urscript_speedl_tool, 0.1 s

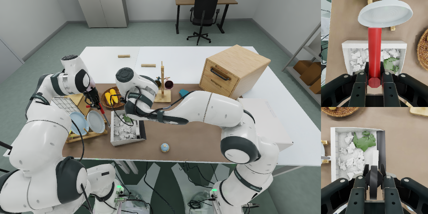R -182 635 547, -13 92 38, 98 7 18, 20. L -404 658 540, 0 100 0, -21 0 98, 20. Camera 965, -1 78 63, 100 2 0

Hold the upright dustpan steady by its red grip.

speedl(in_tool([0.025, -0.132, -0.011, 0.14, -0.01, -0.11]), a=5) # right
rq_move(254) # right
speedl(in_tool([0.000, 0.000, 0.000, 0.00, 0.00, 0.00]), a=5) # left
rq_move(254) # left
